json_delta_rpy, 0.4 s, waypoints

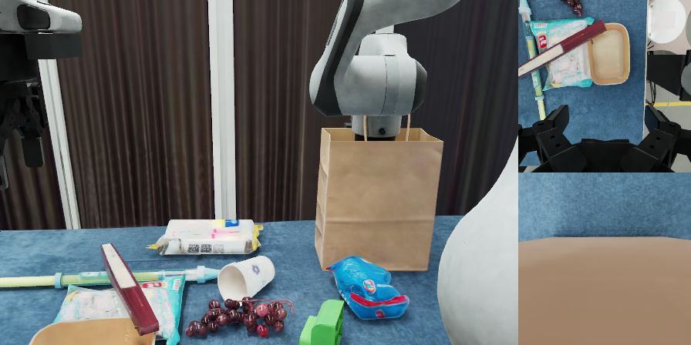R 632 -271 113, 1 0 -100, -4 -100 0, 28. L 325 244 296, -3 -1 -100, -100 -1 3, 85. Camera -186 -27 462, 95 -3 -32, -3 -100 0

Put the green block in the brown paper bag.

{"right": {"position": {"x": 0.5, "y": -0.6, "z": 141.7}, "rotation": {"roll": -0.1, "pitch": -0.1, "yaw": -0.1}}}
